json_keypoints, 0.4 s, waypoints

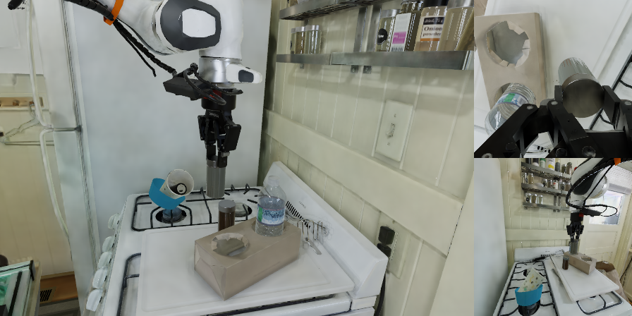R 504 35 288, -2 -3 -100, -15 99 -3, 43. Camera 253 -545 510, 44 84 -32, 89 -45 5
{"arm": {"points": [506.4, 38.1, 408.4, 508.3, 3.2, 289.3, 499.1, 65.9, 287.7]}}

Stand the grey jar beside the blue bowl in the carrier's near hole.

{"arm": {"points": [490.5, -71.7, 393.6, 491.7, -84.4, 273.7, 489.4, -60.6, 273.6]}}
